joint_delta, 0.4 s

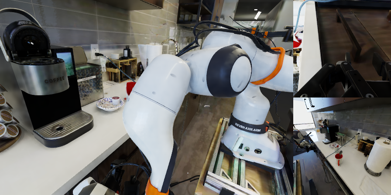R joints 60 72 10 -73 -55 76 68, 362 358 96, 38 -89 -26, -11 24 -97, 43. Camera 72 659 590, 49 -77 -40, -83 -56 6

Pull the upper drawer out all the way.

R490492494473496519509501
